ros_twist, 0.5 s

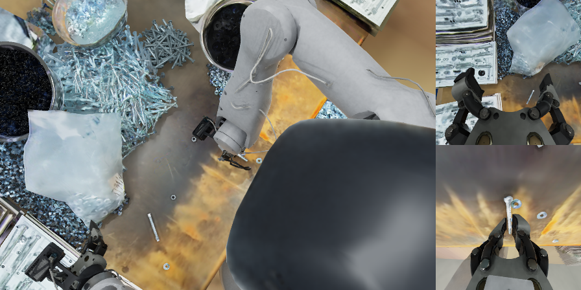R 268 -176 16, 0 0 -100, -9 -100 0, 11. L 462 255 256, 81 -9 -58, -12 -99 -1, 121. Camera 202 30 1071, 11 -18 -98, -86 -51 0

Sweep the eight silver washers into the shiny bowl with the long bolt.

right_twist: {linear: {x: -0.025, y: -0.127, z: 0.000}, angular: {x: -0.01, y: 0.00, z: -0.47}}
right_gripper: {position: 0.005}
left_twist: {linear: {x: 0.000, y: 0.000, z: 0.000}, angular: {x: 0.00, y: 0.00, z: 0.00}}
left_gripper: {position: 0.121}
